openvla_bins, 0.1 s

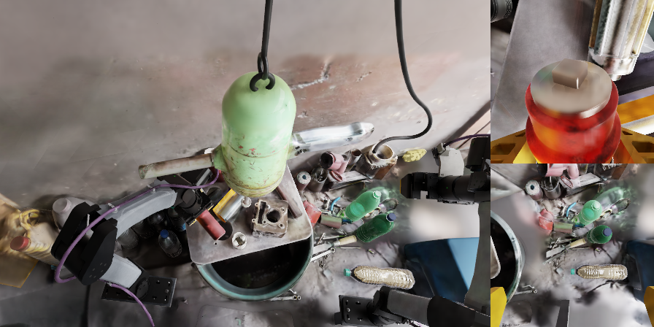R 467 64 721, 1 8 100, 100 8 -2, 93. L -150 163 925, 14 45 88, 74 -63 21, 46. Camera 947, 2 -53 -85

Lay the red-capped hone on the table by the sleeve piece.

128 128 128 128 128 128 255 128 129 129 126 127 128 0
